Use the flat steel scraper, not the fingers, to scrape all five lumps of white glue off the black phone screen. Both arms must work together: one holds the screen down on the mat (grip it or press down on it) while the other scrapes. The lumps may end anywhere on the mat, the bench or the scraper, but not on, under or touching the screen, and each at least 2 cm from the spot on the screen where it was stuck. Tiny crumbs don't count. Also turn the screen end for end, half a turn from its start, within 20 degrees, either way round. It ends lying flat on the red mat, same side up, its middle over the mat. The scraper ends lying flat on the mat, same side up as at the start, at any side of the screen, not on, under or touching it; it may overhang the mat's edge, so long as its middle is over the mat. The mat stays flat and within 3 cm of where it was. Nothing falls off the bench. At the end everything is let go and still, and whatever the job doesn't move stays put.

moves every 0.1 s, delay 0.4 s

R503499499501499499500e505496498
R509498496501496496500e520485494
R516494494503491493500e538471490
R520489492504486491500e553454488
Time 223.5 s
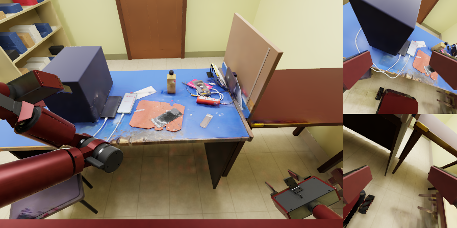C545 R598661320496561579588464532091e637639194 L402586355499568574590468531092e435604318 E500547

R519484489505483489500e563440491
R514479488506480489500e566427498
R505475488505477490500e565419508
R496473488504476493500e559417520
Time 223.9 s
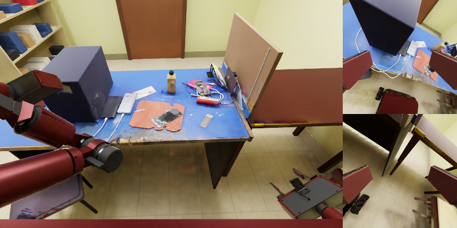C545 R603656318490556582580455540091e650626191 L402586355499568574590468531092e435604318 E500547

R488473489504477495500e549419530
R482476489503478497500e539428536
R480480490502481499500e528440537
R484485492501486500500e519455532
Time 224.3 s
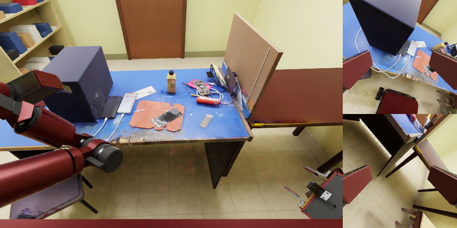C545 R605646314474551582560442555091e672601192 L402586355499568574590468531092e435604318 E500547

R490492495500491500500e510473521
R497499498499497500500e504490509
hold
R501502500
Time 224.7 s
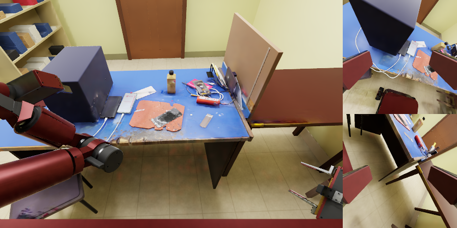C545 R597635309450547573538437567091e688573205 L402586355499568574590468531092e435604318 E500547

R501502500
R502501500
hold
hold
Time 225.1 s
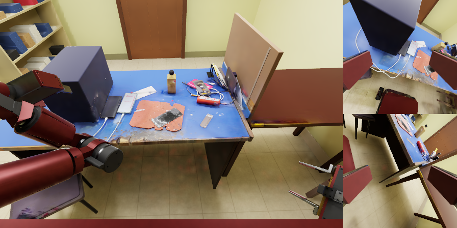C545 R596635309448548571536437569091e690568209 L402586355499568574590468531092e435604318 E500547

hold
R501500501501499499500e501499502
R502499504503496495500e503493508
R504497509507492490500e505486516
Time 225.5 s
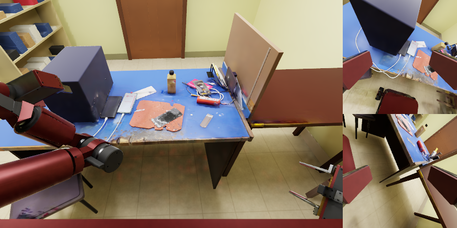C545 R596635309448548571536437569091e690568209 L402586355499568574590468531092e435604318 E500547

R506494513511488485500e507479524
R507493517514484481500e507471532
R505492519516480478500e506465539
R502489522519476475500e503460545
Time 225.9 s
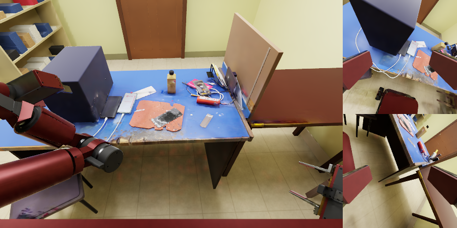C545 R597634310448548570527432568091e691564214 L402586355499568574590468531092e435604318 E500547

R499489522520472473500e499456551
R495487523523467470500e493452556
R490487523524464469500e487450559
R485488521525461469500e479449561
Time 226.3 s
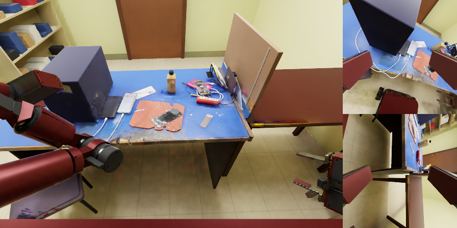C545 R599631318443549567485415550091e692550229 L402586355499568574590468531092e435604318 E500547

R481491518525457468500e470448563
R478494515524455469500e460446565
R476496512523453470500e452449562
R476499508522452471500e444453557
